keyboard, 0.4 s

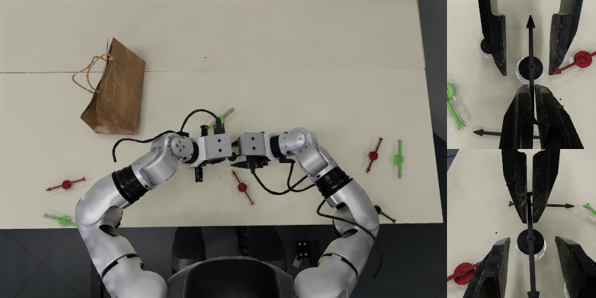R 23 808 130, -81 57 -8, -9 2 100, 37. L -6 796 125, 59 80 4, 10 -3 -99, 3. Camera 860, 0 98 18, 100 0 0

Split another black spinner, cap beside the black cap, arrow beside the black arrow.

R> a1 r2 s2 q1 x37 L> x3
